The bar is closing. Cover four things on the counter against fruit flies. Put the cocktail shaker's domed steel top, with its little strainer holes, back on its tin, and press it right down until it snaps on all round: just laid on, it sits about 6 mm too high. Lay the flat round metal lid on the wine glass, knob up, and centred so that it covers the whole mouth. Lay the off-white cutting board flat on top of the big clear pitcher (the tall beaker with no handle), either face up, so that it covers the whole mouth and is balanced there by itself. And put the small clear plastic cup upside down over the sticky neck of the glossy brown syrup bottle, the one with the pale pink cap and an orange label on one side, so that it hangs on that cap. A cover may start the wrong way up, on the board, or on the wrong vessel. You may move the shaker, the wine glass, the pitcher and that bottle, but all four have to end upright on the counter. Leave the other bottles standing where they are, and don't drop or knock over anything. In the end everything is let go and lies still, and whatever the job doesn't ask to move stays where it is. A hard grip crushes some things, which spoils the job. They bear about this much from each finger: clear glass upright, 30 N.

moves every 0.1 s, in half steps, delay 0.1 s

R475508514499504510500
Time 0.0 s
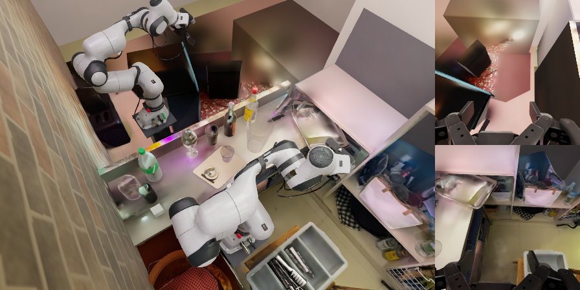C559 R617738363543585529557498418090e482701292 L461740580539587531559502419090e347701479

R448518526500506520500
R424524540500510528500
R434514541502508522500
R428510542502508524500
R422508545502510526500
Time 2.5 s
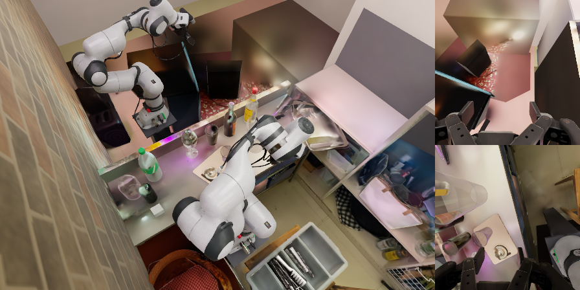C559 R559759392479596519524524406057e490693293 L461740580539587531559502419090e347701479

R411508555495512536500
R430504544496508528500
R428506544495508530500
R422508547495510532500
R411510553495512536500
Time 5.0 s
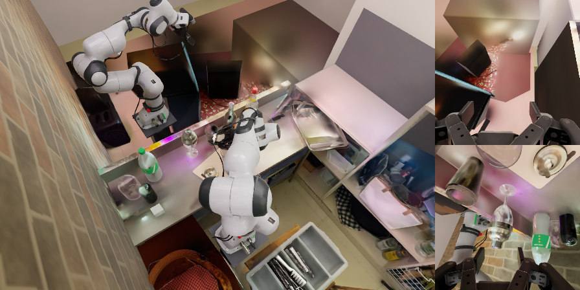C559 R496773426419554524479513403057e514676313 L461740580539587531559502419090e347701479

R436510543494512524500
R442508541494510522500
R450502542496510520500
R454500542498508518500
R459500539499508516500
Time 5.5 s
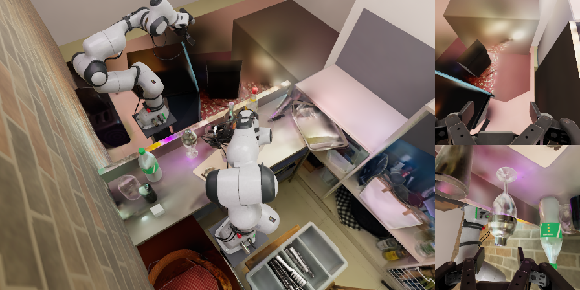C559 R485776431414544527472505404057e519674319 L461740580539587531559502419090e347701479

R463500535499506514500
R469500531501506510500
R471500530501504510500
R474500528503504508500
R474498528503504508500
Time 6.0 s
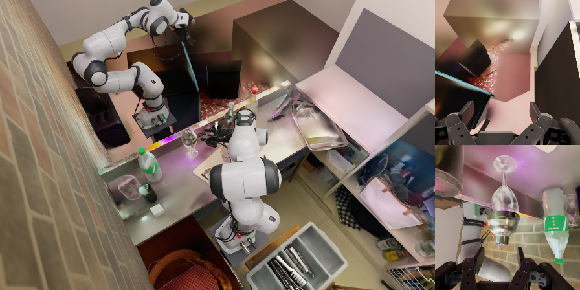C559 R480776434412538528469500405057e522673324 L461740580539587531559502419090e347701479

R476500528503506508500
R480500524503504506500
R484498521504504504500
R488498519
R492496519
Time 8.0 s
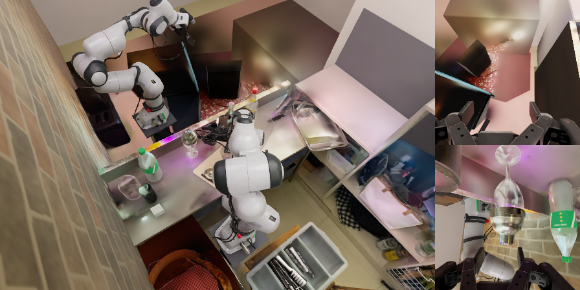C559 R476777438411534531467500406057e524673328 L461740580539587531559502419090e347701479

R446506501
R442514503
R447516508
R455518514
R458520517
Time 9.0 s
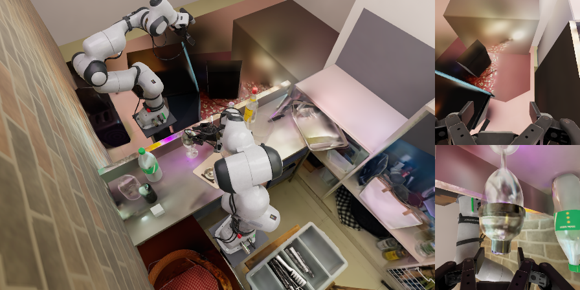C559 R462780440412535531467500406057e525673333 L461740580539587531559502419090e347701479

R479510508
R477512508
R477512508
R481510508
R487506507
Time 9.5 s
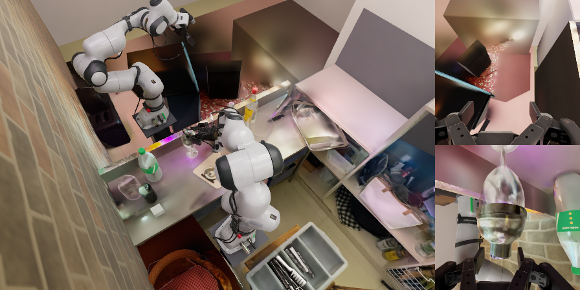C559 R459781441412535531466500406057e526673336 L461740580539587531559502419089e347701479

R492504505
R494504505
R496504504
R496504504
R496504504
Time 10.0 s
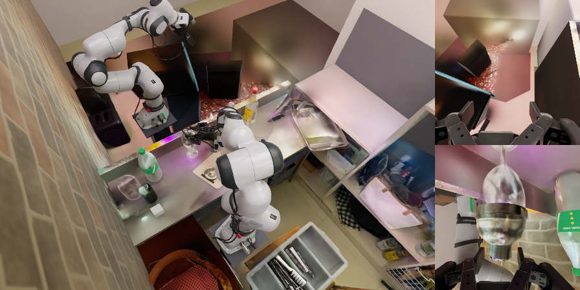C559 R459781441411534531467500406057e526673337 L461740580539587531559502419089e347701479

R496504502
R496502502
hold
hold
hold
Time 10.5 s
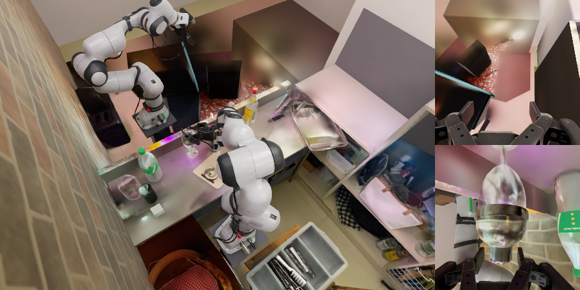C559 R458782442411534531467500406057e527674338 L461740580539587531559502419089e347701479

R502498498500500498460
R502500498500500498460
R502500498500500498460
R500498498500500500461
R502498498500500500464
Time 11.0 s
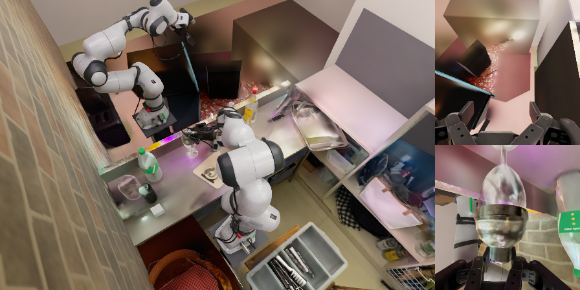C559 R458782442411534531467500406036e527674338 L461740580539587531559502419089e347701479

R502498498500500500464
R502498498500500500464
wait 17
R502480498
R502462498
R506438503500502500490
R511424507500504500490
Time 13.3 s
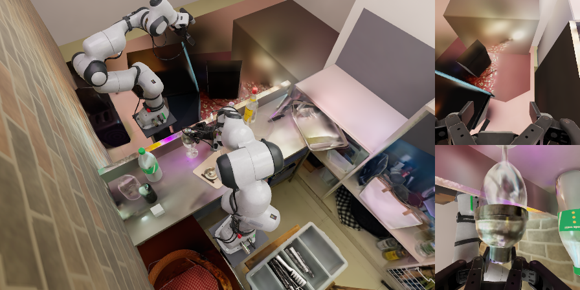C559 R458779443411534532467500406036e526673336 L461740580539587531559502419089e347701479

R532434525500514500490
R549452540502520502490
R545474538500520504490
R556496547500526504490
R565512556498530504490
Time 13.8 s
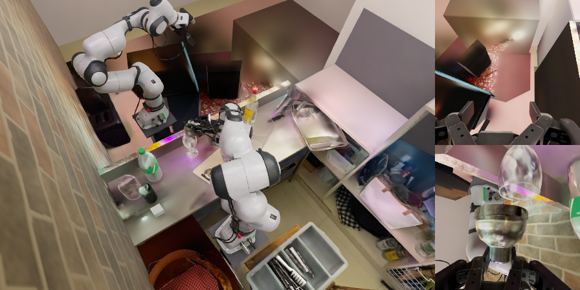C559 R464768448414532540459503409036e522673328 L461740580539587531559502419089e347701479

R554516547498524504490
R560526549500524502490
R564536554500526502490
R554540547500522500490
R554552545498520500490
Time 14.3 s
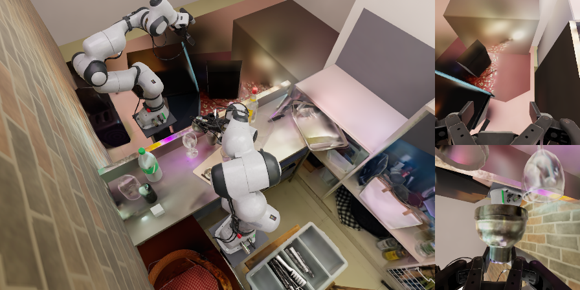C559 R475769456421531554444502417036e523673328 L461740580539587531559502419089e347701479

R550558544496518500490
R548562544496518500490
R533552537496514502490
R527548534498510502490
R523544534498508502490
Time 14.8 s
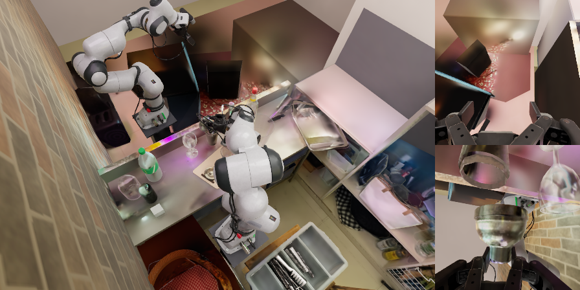C559 R484775460428532561436502423036e525673332 L461740580539587531559502419089e347701479

R523542534498508500490
R521540534498508500490
R517536534498508500490
R513534533498508500490
R513534533498506500490
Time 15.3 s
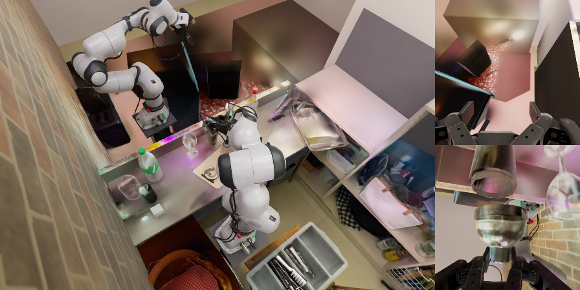C559 R488778461431533564433501426036e527673335 L461740580539587531559502419089e347701479

R513534533498506500490
R511532533
R509530531
R504528528
R502526526
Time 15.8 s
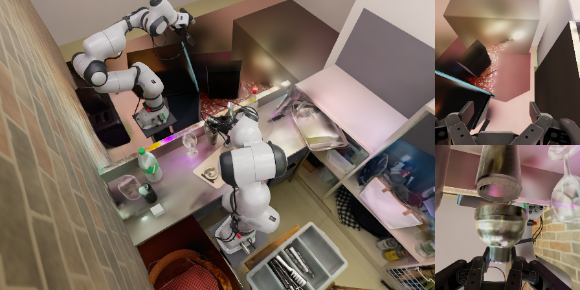C559 R490780463432533565431501428036e529673337 L461740580539587531559502419089e347701479

R500524526
R500522524
R500522524
R498524520
R497524514
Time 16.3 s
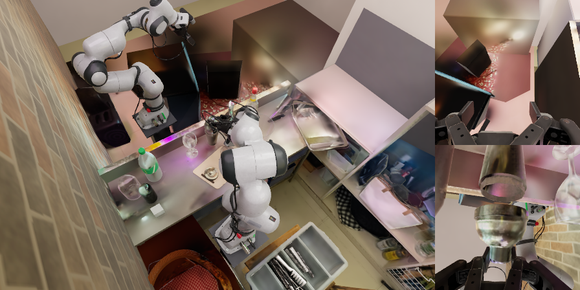C559 R491780464433533566431502428036e529673338 L461740580539587531559502419089e347701479

R496522506
R496516502
R498506498
hold
R502494496
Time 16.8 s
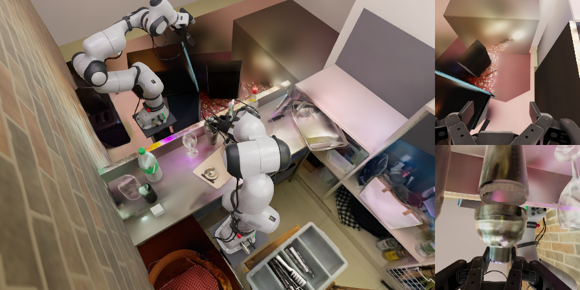C559 R490784466432533566430500428036e533674344 L461740580539587531559502419089e347701479

R503492494
R503492494
R501494494
R501494494
R501494494
R501494494
R501494494
R501498494
R501500492
R499504492
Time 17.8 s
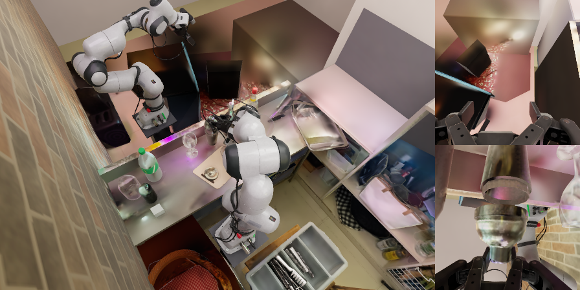C559 R491783467433533566430502428036e533674343 L461740580539587531559502419089e347701479

R499504492
R498502496
hold
hold
hold
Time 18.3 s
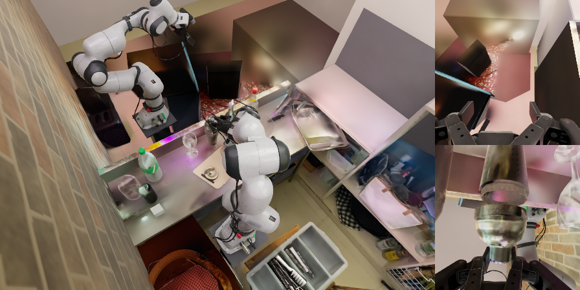C559 R491783466433534566430501428036e532674343 L461740580539587531559502419089e347701479

R498504498
R498510496
R499516494
R500516496
R500518498
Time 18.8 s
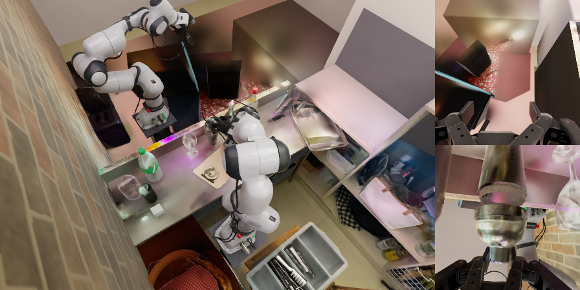C559 R491784465433534566430500428036e532674343 L461740580539587531559502419089e347701479

R500520502
R500522504
R498520504
R497518506
R497516508
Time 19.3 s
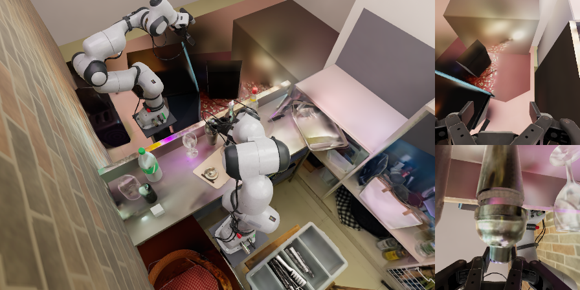C559 R491786464433535566430499429036e532674343 L461740580539587531559502419089e347701479

R497514508
R497514508
R497514508
R497512508
R497508510
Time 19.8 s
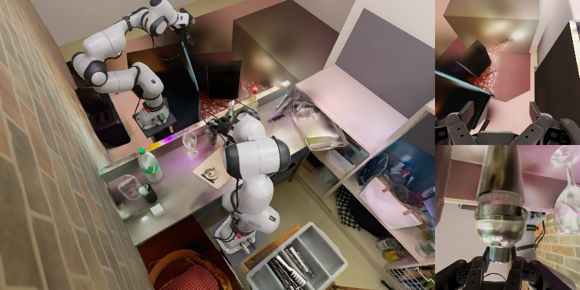C559 R491786464433535566430501429036e533674343 L461740580539587531559502419089e347701479

R499502510
R501496510
R501494508
R500494504
hold
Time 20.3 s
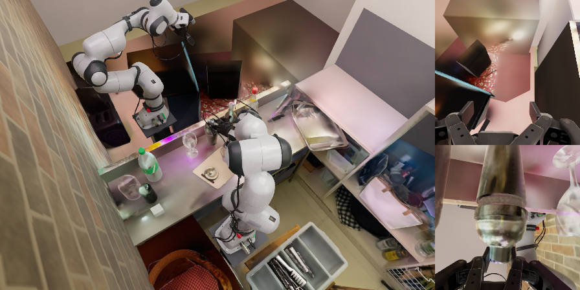C559 R491788465432533566430501428036e535675346 L461740580539587531559502419089e347701479

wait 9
R500504496
R500510496
R500514496
R500518496
R500524496
R500528496
R500530496
R500532496
